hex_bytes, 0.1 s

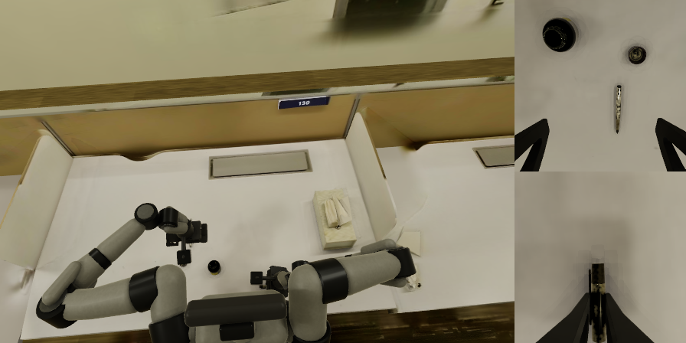R 18 1162 257, -42 91 1, 1 0 100, 13. L -257 1003 376, 0 100 -2, -99 0 -11, 89. Camera 1180, -2 83 56, 100 2 0

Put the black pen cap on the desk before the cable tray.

8748357408067F2809F86800800800800800800020
